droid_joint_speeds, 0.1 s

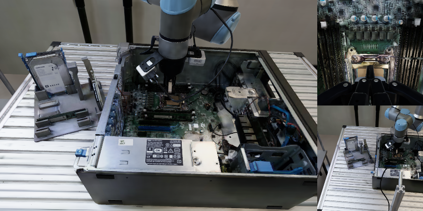R joints 55 -100 148 -138 -90 57, 310 -54 43, 0 1 -100, -100 4 0, 0. Camera 763 -112 477, -69 5 -72, 2 100 5

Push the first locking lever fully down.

[-0.06, -0.28, -0.12, 0.41, 0.00, -0.06, 1.00]
